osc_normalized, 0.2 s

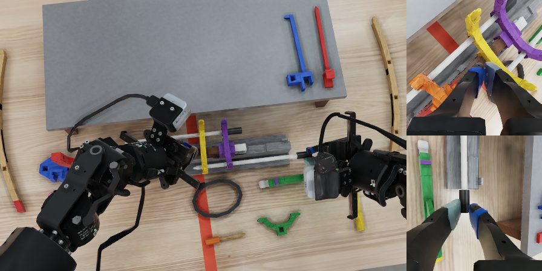R 279 -180 68, 44 50 -75, 86 -1 50, 11. L 307 10 69, 22 -60 -77, -65 -68 35, 0. Camera 130 14 824, 26 -3 -97, -12 -99 0

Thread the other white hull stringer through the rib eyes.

[-0.002, 0.023, -0.002, 0.004, 0.013, 0.008, 0.86, 0.000, 0.000, 0.000, -0.005, -0.002, -0.003, 1.00]
